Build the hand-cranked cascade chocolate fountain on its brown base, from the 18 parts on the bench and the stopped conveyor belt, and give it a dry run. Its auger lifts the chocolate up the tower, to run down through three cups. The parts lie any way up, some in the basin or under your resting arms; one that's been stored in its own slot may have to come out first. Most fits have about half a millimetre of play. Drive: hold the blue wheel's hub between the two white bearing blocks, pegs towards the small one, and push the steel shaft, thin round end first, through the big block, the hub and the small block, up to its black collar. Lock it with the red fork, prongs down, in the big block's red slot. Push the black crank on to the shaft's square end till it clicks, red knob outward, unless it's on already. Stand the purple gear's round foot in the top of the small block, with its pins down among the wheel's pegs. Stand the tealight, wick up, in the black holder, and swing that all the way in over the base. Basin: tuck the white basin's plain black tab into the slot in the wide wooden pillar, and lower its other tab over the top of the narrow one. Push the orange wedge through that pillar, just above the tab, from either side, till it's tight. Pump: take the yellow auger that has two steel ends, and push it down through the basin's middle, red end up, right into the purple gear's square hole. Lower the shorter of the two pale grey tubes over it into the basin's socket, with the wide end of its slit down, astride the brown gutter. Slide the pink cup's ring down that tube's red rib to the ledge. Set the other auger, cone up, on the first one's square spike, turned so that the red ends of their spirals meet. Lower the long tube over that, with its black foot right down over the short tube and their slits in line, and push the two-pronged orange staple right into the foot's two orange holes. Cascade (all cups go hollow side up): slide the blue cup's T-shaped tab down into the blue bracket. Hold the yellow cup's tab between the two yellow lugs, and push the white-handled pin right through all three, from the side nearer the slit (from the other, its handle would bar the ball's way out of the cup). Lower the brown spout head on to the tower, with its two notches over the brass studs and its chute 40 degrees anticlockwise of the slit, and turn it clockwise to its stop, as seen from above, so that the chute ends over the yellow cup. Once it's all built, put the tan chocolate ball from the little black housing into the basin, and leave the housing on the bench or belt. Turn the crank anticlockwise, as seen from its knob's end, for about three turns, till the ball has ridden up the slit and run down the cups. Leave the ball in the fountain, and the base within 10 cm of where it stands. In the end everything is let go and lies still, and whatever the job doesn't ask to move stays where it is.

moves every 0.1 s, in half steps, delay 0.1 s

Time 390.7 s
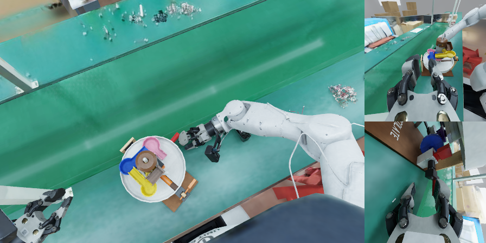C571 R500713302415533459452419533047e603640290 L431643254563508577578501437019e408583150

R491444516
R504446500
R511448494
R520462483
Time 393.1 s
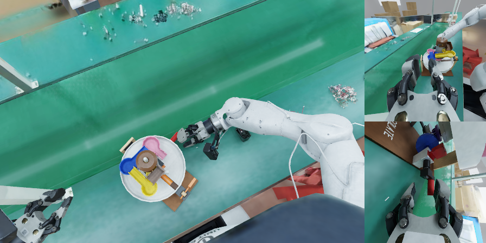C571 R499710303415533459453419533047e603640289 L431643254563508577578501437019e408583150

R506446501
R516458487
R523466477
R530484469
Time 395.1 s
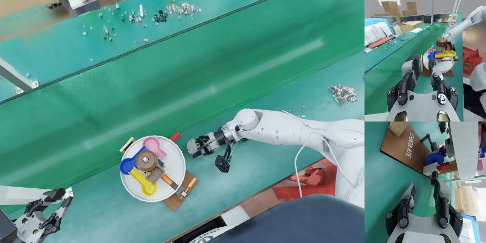C571 R509711292414532460454418533047e615639284 L431643254563508577578501437019e408583150

R501504503
hold
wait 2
R496496524 L510506496502494505500
R492492544 L521514492504490510500
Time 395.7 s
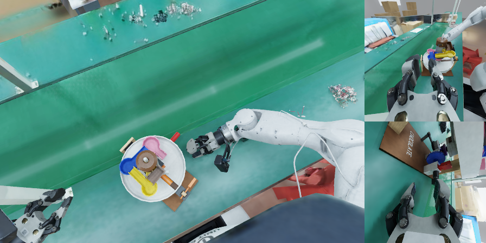C571 R509712293415532459453418533047e614639285 L431643254562508578578502438019e409583150

R484484567 L535522484505488515500
R483482575 L540524482506484518500
R483484575 L540524482505486515500
R480484574504500502500 L542530483505488515500
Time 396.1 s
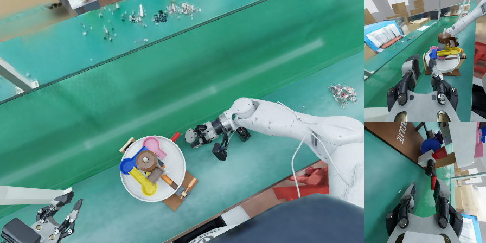C571 R507710306415532459453418533047e606640288 L437648252551511585584516448019e410578150

R475484574 L545536482506486518500
R474484572 L545536480506488516500
R471494542 L549542482506490516500
R467502516 L551550482507490518500
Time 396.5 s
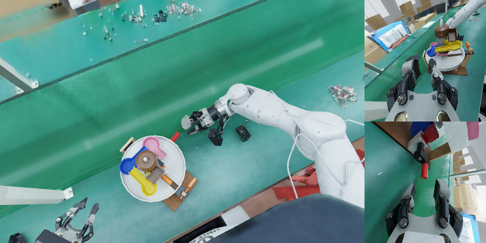C571 R503709317415533459453418532047e597641291 L444654250542512590585530456019e410579150

R469506502 L551548482508490517500
R482502501 L552546485507488514500
R493498501 L556546485509488515500e491576496
L559546484509488515500
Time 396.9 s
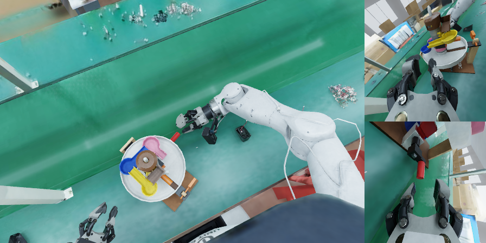C571 R499709317415533459453418532047e592642291 L454663247533512594582546465019e408591149

L557538487508486512500
L551528491506484507500
L544522493505486504500
L535518493506490502500
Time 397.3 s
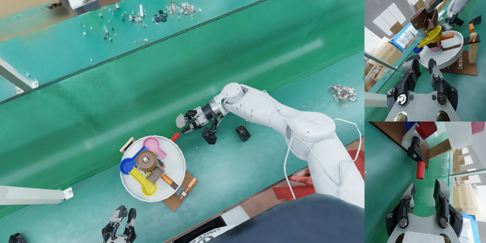C571 R499709317415533459453418532047e592642291 L465670245523508597580556476019e409608146

L526514496504492502500
L521512496501494503500
L519510497501494503500e524534475
L514510497502494501500e527532472
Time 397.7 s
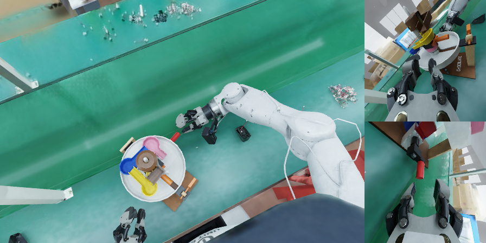C571 R499709318415532459453418532047e592642291 L470672245518506598579558482019e412617143

L510508498502494501500
L512508497501496503500
L512506498501496503500
L512508497502496501500
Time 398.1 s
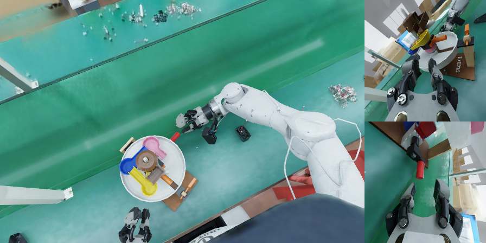C571 R499709318415532459453418532047e592642291 L473673244515504599579560486019e416623140

L507506499e521516481
L503504499e513506484
hold
hold
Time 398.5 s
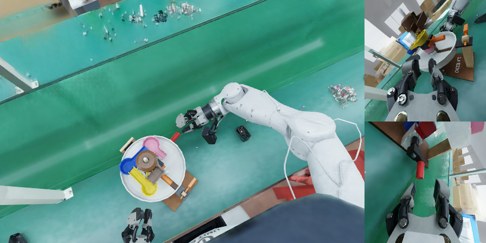C571 R499709318415532459453418532047e592642291 L474674244513504599579560487019e419625137

hold
R499504497
R499508493
R498512488
R495512485497500501500
R495512485
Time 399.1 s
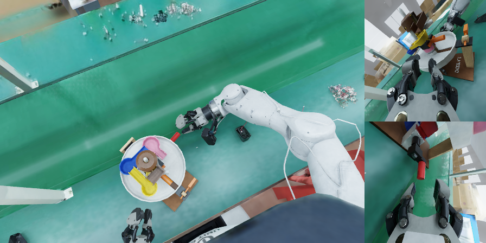C571 R498711316414532460454418533047e592643291 L474674244513504599579560487019e419625137

R495512485
R497512488
R498508490
R493508491
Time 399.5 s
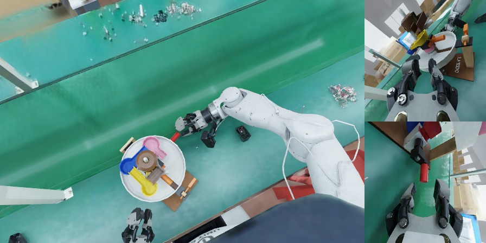C571 R498712315414532460454418533047e591644290 L474674244513504599579560487019e419625137

R489508491
R487508490
R489508491
R489508491
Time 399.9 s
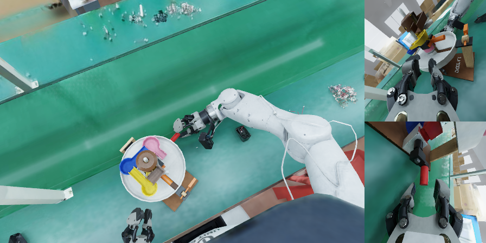C571 R496713314414531460454417533047e590644290 L474674244513504599579560487019e419625137

R487508490
R489508491
R491504496
R490502502
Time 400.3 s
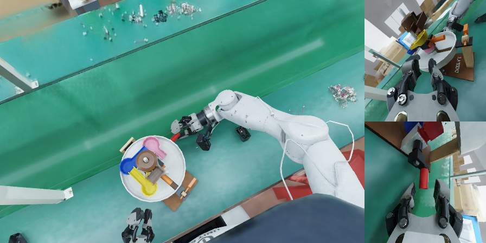C571 R493714313414531460454417533047e589645289 L474674244513504599579560487019e419625137

R490500502
R490496504
R491492505
R493492506
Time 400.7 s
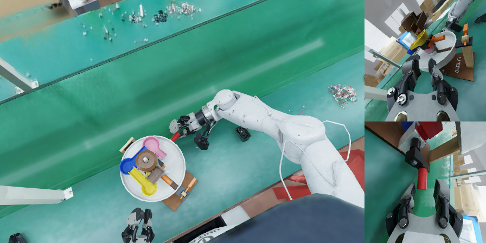C571 R491713313414532459454418533047e587645290 L474674244513504599579560487019e419625137

R494490504
R492488503
R494488504
R496488505
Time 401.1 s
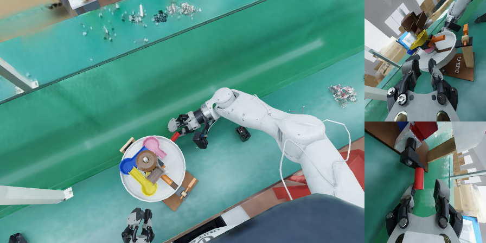C571 R490712314414532459454418533047e587644290 L474674244513504599579560487019e419625137

R497488503
R497488503
R499486502
R499484502
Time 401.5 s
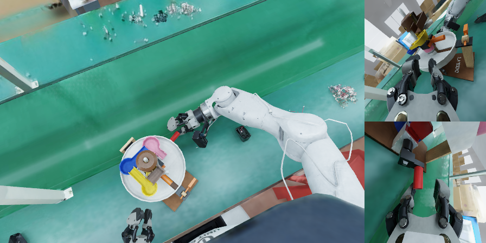C571 R490710314414532459454418533047e588643291 L474674244513504599579560487019e419625137

R499486502
R500486500
R500486500
R500486500
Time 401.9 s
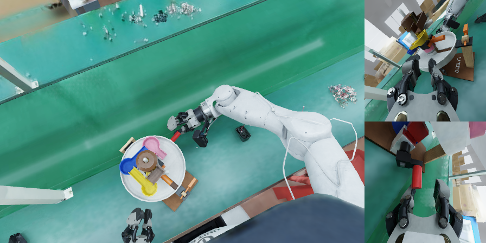C571 R490707314414532459454418533047e590642291 L474674244513504599579560487019e419625137

R500486500
R501484498
R501486498
R501486498
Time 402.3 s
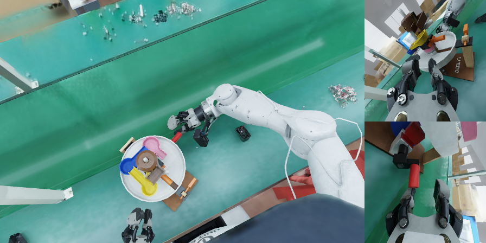C571 R490705314414532459454418533047e592641292 L474674244513504599579560487019e419625137

R501486498
R501488498
R504488495
R505488493
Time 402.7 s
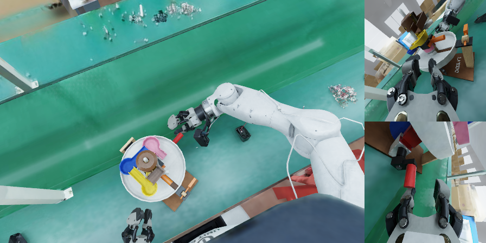C571 R491703314414532459454418533047e594640292 L474674244513504599579560487019e419625137

R504490495
R505492493
R508492492
R507492494
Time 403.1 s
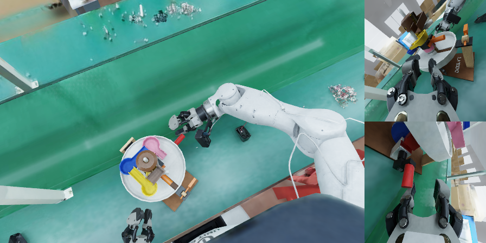C571 R492701313414532459454418533047e596639292 L474674244513504599579560487019e419625137

R503496497
hold
hold
hold
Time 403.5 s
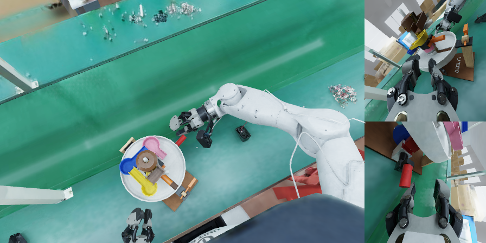C571 R493700312414532459454418533047e598638292 L474674244513504599579560487019e419625137

R503498497499498497500
R509496493
R512496492
R513502490
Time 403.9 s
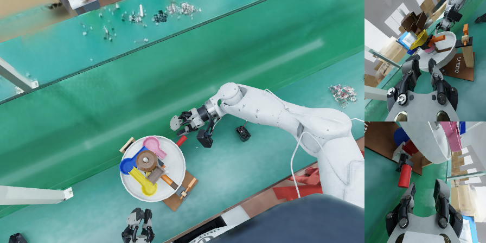C571 R494699312415532459453418533047e599638292 L474674244513504599579560487019e419625137

R511504489
R511504489
R512508488
R514508487
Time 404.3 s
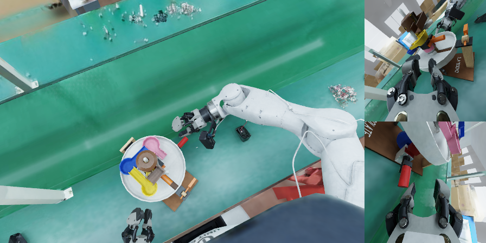C571 R496699310415532459453418533047e602637291 L474674244513504599579560487019e419625137

R514510487
R514508488
R512508488
R512508488
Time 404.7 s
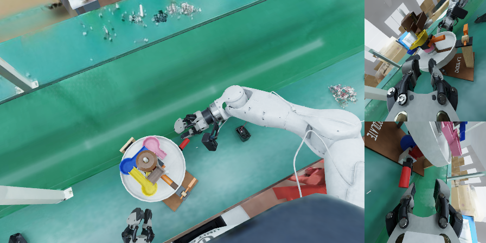C571 R498699309415532459453418533047e604637291 L474674244513504599579560487019e419625137

R514508488
R514508487
R514508488
R512508488
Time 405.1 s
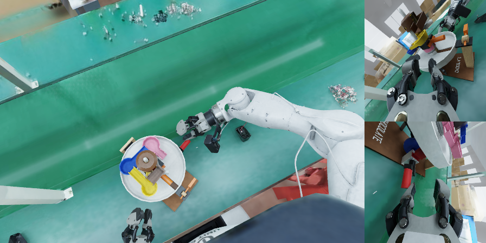C571 R500700307415532459453418533047e607636290 L474674244513504599579560487019e419625137

R514506488
R514506487
R514508488
R512510488
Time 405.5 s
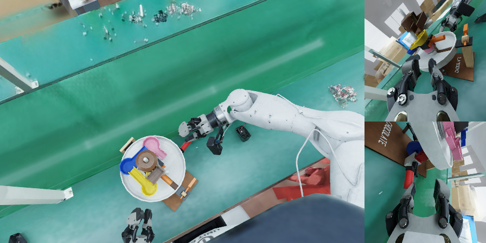C571 R502700305415532459453418533047e609636289 L474674244513504599579560487019e419625137

R512510488
R514510488
R514512488
R511514489
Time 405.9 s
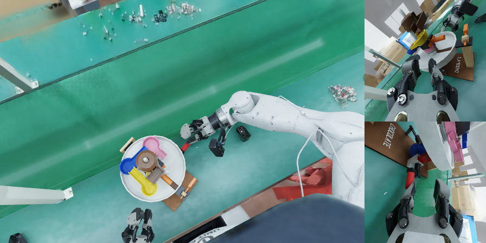C571 R504700304415532459453418533047e610636289 L474674244513504599579560487019e419625137

R508516491
R508518492
R507520494
R506520496
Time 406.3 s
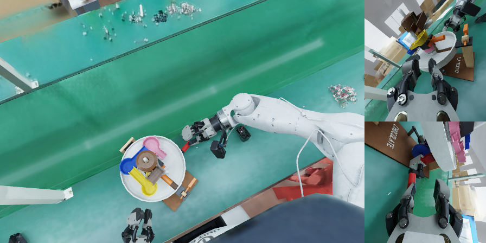C571 R505703303415532459453418533047e611636288 L474674244513504599579560487019e419625137

R502520494
R502520494
R502520496
R502520496
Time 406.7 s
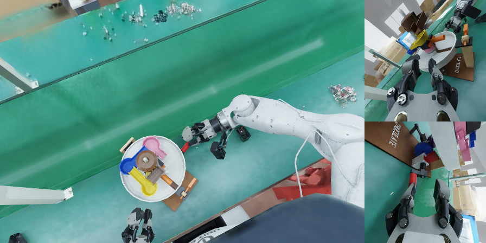C571 R505705303415532459453418533047e610637288 L474674244513504599579560487019e419625137

R501518498
R499518497
R498518499
R498518499
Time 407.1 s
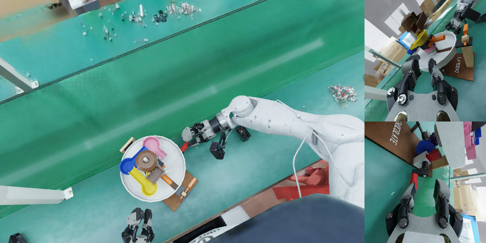C571 R505708303415532459453418533047e608639288 L474674244513504599579560487019e419625137

R497518501
R495518502
R495516502
R495516502
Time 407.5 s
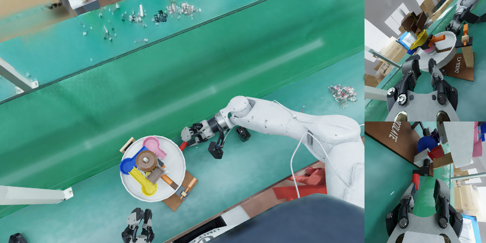C571 R503710304415532459453418533047e605640288 L474674244513504599579560487019e419625137

R494514504
R494514504
R492512503
R491512505
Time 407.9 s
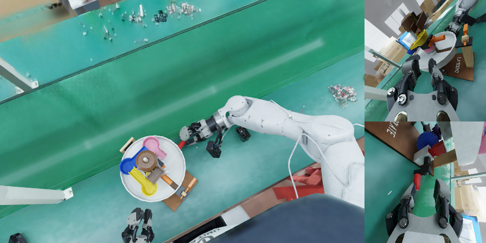C571 R502712305415532459453418533047e603642288 L474674244513504599579560487019e419625137

R491510505
R491508505
R491506507
R491506507
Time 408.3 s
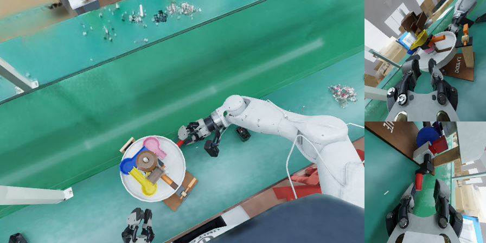C571 R501713306415532459453418533047e600643289 L474674244513504599579560487019e419625137

R490504509
R487502510
R488502508
R488502508
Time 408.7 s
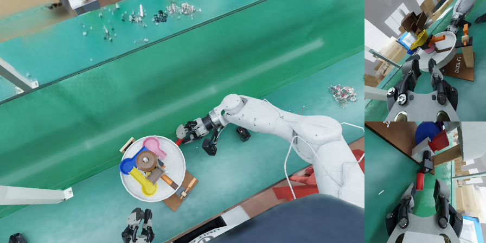C571 R498714308415533458453418533047e596644289 L474674244513504599579560487019e419625137

R489502511
R489500511
R487500510
R487500510
